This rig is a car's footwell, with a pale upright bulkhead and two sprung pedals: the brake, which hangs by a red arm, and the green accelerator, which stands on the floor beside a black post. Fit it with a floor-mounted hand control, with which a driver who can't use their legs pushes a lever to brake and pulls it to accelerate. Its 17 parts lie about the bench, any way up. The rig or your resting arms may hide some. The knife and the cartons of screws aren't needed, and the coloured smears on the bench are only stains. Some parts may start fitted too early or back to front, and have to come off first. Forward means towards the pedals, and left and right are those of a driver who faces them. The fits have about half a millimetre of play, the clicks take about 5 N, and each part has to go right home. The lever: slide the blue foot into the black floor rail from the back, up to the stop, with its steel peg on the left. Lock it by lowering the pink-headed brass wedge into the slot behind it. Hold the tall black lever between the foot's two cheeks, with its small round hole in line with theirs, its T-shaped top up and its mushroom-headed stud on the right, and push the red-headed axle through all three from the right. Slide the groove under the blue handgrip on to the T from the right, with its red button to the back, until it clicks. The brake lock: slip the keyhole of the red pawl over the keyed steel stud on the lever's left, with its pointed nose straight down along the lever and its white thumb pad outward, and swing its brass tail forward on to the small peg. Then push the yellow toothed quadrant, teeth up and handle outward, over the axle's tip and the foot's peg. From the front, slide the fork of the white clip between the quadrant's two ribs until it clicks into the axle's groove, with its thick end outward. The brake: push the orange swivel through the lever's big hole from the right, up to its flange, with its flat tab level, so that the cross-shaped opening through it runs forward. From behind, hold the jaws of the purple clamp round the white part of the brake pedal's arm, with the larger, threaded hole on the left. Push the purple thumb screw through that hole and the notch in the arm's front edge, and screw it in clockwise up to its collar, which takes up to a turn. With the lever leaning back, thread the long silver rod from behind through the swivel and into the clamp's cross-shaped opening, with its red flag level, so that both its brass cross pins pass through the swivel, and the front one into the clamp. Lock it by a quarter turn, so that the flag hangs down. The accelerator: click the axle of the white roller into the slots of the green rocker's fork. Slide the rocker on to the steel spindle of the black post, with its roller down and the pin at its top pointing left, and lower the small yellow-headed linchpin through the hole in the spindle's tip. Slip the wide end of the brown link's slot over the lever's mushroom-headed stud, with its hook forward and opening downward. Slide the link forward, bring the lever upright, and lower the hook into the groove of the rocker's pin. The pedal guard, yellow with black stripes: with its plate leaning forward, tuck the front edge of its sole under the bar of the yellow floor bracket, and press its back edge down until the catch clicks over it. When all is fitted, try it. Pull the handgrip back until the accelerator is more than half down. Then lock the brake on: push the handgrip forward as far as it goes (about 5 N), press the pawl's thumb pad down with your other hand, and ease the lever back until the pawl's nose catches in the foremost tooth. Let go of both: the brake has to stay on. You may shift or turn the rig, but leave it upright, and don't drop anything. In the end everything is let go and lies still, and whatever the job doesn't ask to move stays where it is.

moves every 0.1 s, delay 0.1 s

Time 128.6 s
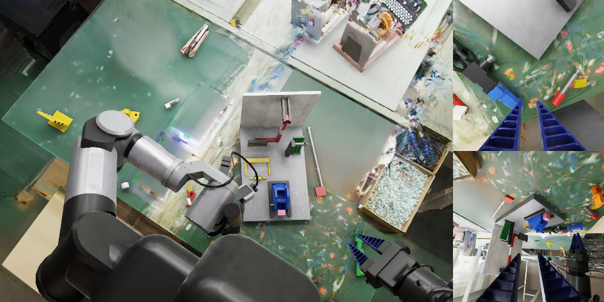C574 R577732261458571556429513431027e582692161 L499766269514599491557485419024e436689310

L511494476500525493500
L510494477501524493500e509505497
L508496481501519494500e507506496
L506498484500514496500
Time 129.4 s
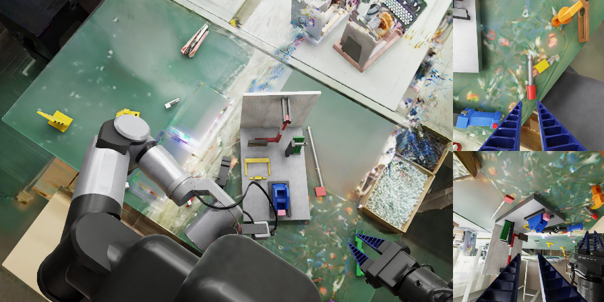C574 R577732261458571556429513431027e582692161 L504765255521596483512480403024e442691308

L502505498
hold
hold
hold
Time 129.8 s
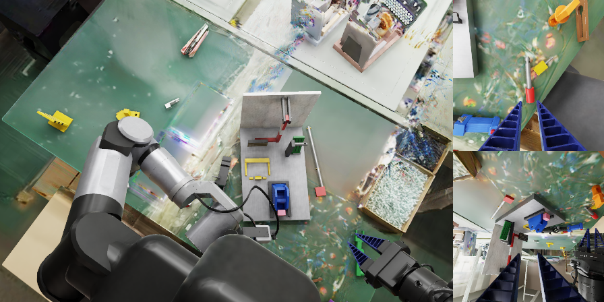C574 R577732261458571556429513431027e582692161 L505767254521596483510481402024e445693307

L503509498506500500500
L506518495512499501500
L502513493508500501500
L499505497
L499501501
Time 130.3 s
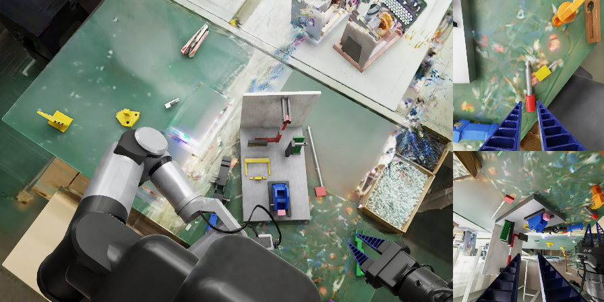C574 R577732261458571556429513431027e582692161 L506771253521598494510492401024e450697304

hold
hold
L499500500500500501510
L499500500500500501510
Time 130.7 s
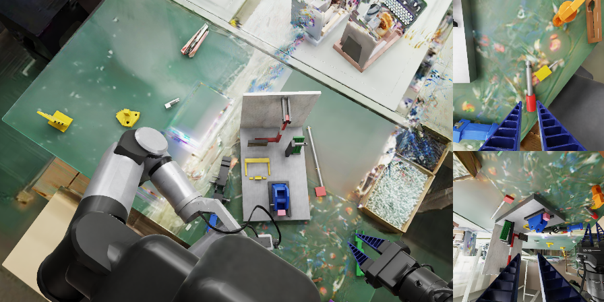C574 R577732261458571556429513431027e582692161 L506771252521598494510492401027e450697303

L500500500500500500506
hold
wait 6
L503505500501500507500
L505510499502500514500
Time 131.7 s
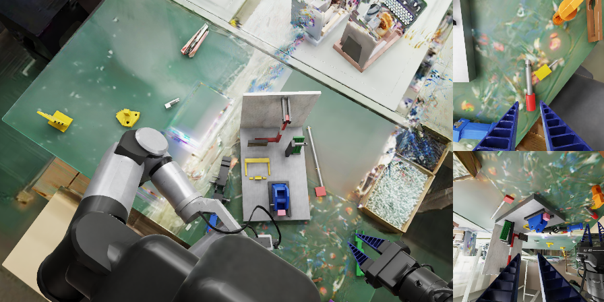C574 R577732261458571556429513431027e582692161 L506772252516599494510492401033e454698302

L509511500504500516500
L507511501504499516500
L505506501502499509500
L502506502501500503500
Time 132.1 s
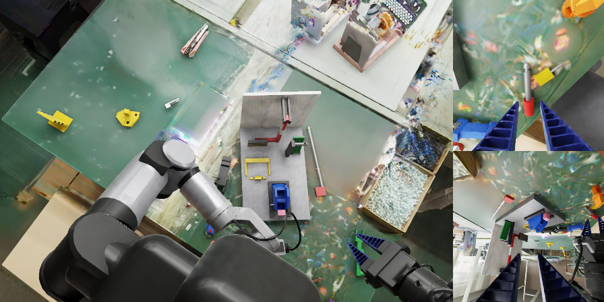C574 R577732261458571556429513431027e582692161 L509776252497600499512499401033e466698297

L499508501e508494501
L499508499500500502500e509493501
L500506501
L500504499
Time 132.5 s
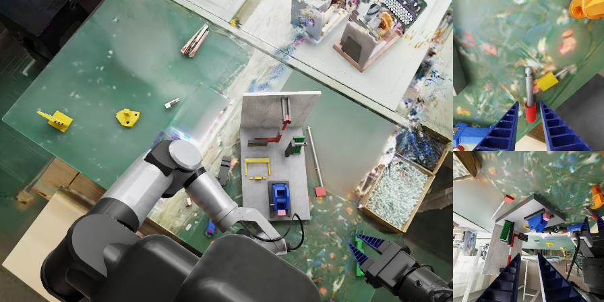C574 R577732261458571556429513431027e582692161 L508779252495600499512500401033e469697297

L500503500
L500504499
L499505499
L499506498
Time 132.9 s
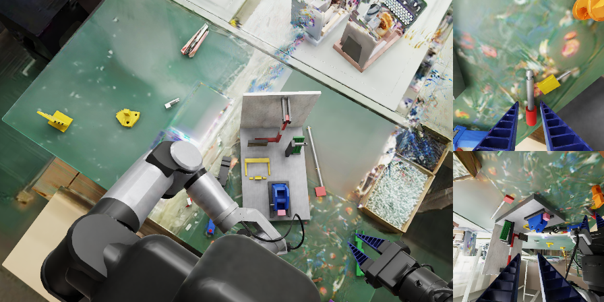C574 R577732261458571556429513431027e582692161 L509780252495600499512500401033e469697296

L499504499e504498500
L499502499500500501467e504497501
L500500501500500500467
L500500499500500500481
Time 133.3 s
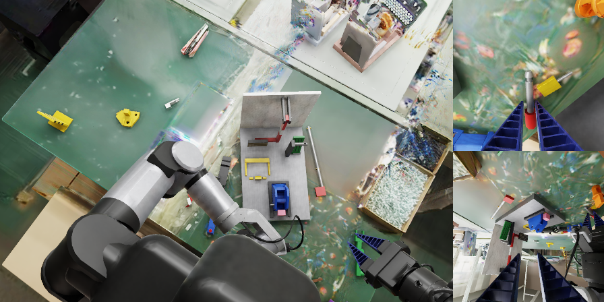C574 R577732261458571556429513431027e582692161 L508782252495600499512499401009e470697296

L499500500500500500491
L499500500500500500491
L500500500500500500491
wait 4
R498500499497502504500 L500489500
R496500499494503509500 L500477500
R494500497490505515500 L503473497498493500491
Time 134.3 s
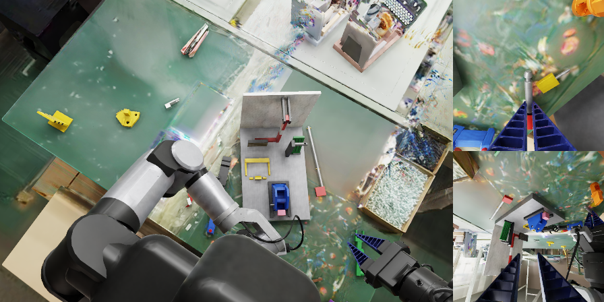C574 R576732260455571554427505432027e583692162 L508777252494600499512499401010e470696297

R493499496487507518500 L505475495497486500491
R493500496486507520505 L507484493495480500491
R492500497486508521505 L507491490493475500491
R492500496485508521500 L507494489493473501491e493502502
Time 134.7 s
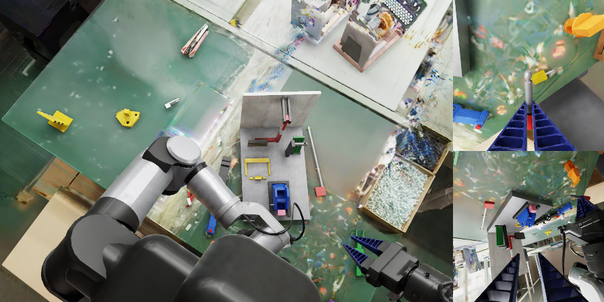C574 R573732259440565547423470444032e585692166 L511770249496599491540493409010e469695298

R492499496485508521500 L508493490493473502491e495500502
R492499497485508521500 L510492493493474503491
R491500496485508522500 L509493493493474503491
R491500496485508522500 L510492494493473503491
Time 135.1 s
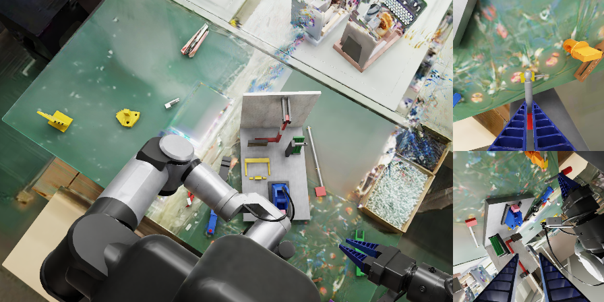C574 R569731257426553542433436463032e586692170 L514767245498598480573487433010e465697298

R492499497486508521500 L510491494492474504491
R492499497486508521500 L510491495491474504491
R492500496486507520500 L510491496492474505491
R491500498489506517500e500500500 L510491497492474506491
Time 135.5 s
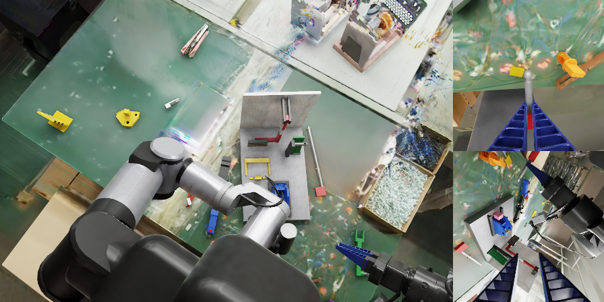C574 R565730256417537542454412485032e585694171 L519763243502595468594487468010e461700297

R491500500491505514500e500499498 L511490497491474506491
R488505501493503509500 L512489498491474506491
R485505505496502505500 L512489500491475506491
R485504505498501503500 L511489501490475507491
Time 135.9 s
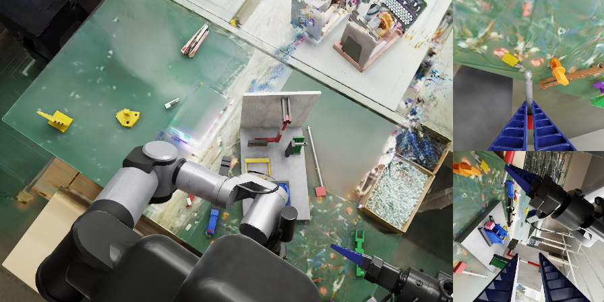C574 R561731257415528544467406496032e584695171 L524759242507591458600495506010e458703296

R488503504 L511489502490474507491
R493502502 L512489504490475507491
R497501500 L511489504490476508491
L512489506489476508491
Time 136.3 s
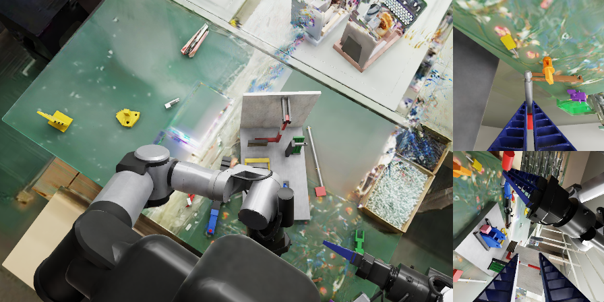C574 R558732258414528544468405496032e583696171 L528754243514585450590510543010e455705294

L512488506489476508491
L511487507489476509491
L511487508488477509491
L511488509487477508491
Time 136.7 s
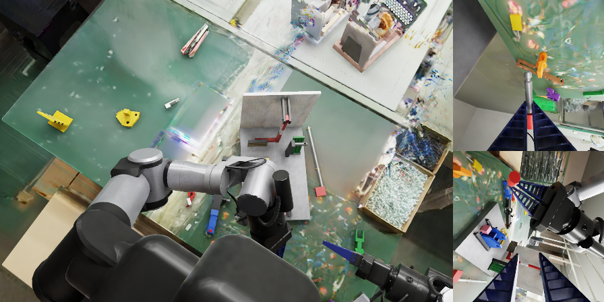C574 R558732258414528544468405497032e583697171 L533749246522579443567530568010e452707293

L511487510487477508491
L511487512487478509491
L511487513487478509491
L510487514486478509491
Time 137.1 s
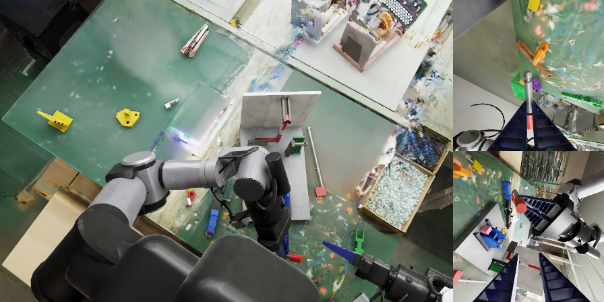C574 R558732258414528544468405497032e583697171 L538744251532572438536551578010e450708291

L509487513486479509491
L507490512488483507491
L505491510490487505491
L504493508492490504491
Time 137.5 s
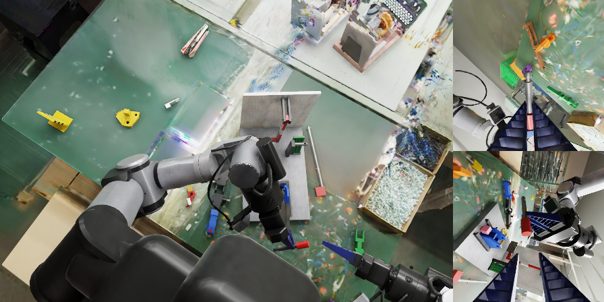C574 R558732258414528544468405497032e583697171 L541739256540565436509567573010e448709290

L504495506494492503491
L503496504495494503491
L502496503496495502491
L501498502498498501491
